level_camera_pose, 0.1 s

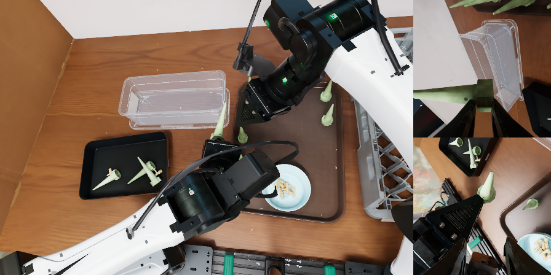R -14 480 237, -64 75 -16, 60 62 50, 33. L -85 544 216, -12 57 81, -33 75 -57, 14. Camera 754, -18 91 39, 98 19 0
R496620309436575484560562550033 L479636304488557581467575443014

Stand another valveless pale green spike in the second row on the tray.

R496620309436575484560562550034 L479636304488556582468576443007
